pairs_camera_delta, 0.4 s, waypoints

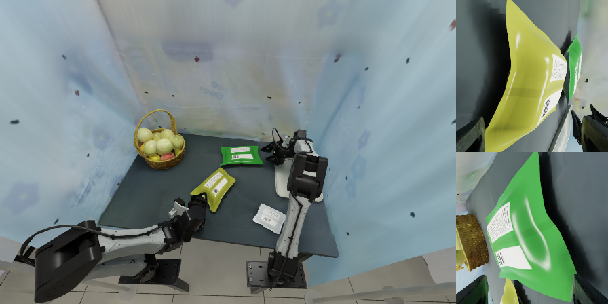R 196 10 953, -73 6 68, 48 75 45, 61. L -106 213 778, 22 -33 92, 13 -92 -37, 71. Camera 799, 0 -65 -76

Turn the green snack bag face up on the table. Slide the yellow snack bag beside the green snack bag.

R: position x=-2 y=-3 z=+1 rotation rx=+0.9 ry=-0.9 rz=-0.2 grip=-1 | L: position x=-1 y=-1 z=-1 rotation rx=+0.5 ry=-0.4 rz=-0.4 grip=-1
